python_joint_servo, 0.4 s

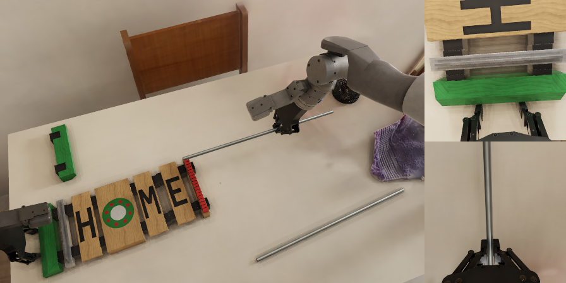R joints 98 48 -123 -69 31 7 54, 526 -307 87, 17 20 -96, 98 2 17, 8. L joints -78 60 102 -72 -20 8 -63, 456 353 18, 4 -25 -97, -100 -3 -3, 55. Camera 121 20 811, 50 -18 -85, -33 -94 0
right.servo_j([1.705, 0.830, -2.151, -1.204, 0.542, 0.130, 0.936])
right.gripper.move(0.008)
left.servo_j([-1.362, 1.042, 1.772, -1.260, -0.351, 0.141, -1.096])
left.gripper.move(0.055)

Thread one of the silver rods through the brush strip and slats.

right.servo_j([1.602, 0.815, -2.125, -1.042, 0.499, 0.002, 0.940])
right.gripper.move(0.000)
left.gripper.move(0.056)
